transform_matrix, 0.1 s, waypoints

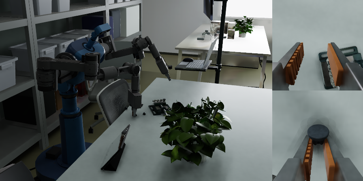R 387 -62 13, -2 -5 -100, 64 -77 2, 11. L 542 198 194, 46 17 -87, 34 -94 -1, 27. Camera 988 -1676 805, -32 88 -34, 94 34 0
right matrix: 0.767 0.641 -0.023 0.387 0.639 -0.767 -0.048 -0.062 -0.048 0.022 -0.999 0.013; gripper: 0.011
left matrix: 0.821 0.341 0.459 0.542 0.294 -0.940 0.173 0.198 0.490 -0.008 -0.872 0.194; gripper: 0.027

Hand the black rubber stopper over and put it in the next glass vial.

right matrix: 0.768 0.641 -0.024 0.387 0.639 -0.767 -0.054 -0.061 -0.053 0.026 -0.998 0.013; gripper: 0.008
left matrix: 0.820 0.346 0.455 0.543 0.299 -0.938 0.175 0.198 0.487 -0.008 -0.873 0.195
